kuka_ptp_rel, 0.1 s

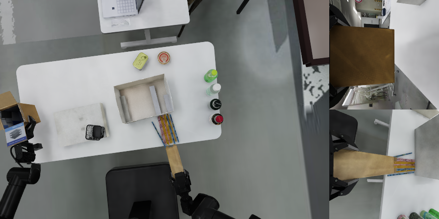R joints -42 -99 112 -145 -75 0 -41, 188 -290 116, 49 8 -87, 14 -99 -1, 66. L joints -19 62 -47 -79 -107 16 -24, 579 506 171, 93 27 -26, -28 96 0, 104. Camera 470 -233 1366, 6 -2 -100, -11 -99 1

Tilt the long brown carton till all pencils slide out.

R: PTP_REL {A1 -0.01, A2 -0.02, A3 -0.01, A4 -0.06, A5 -0.06, A6 0.01, A7 0.00}
R: GRIP(39.9)
L: GRIP(63.2)
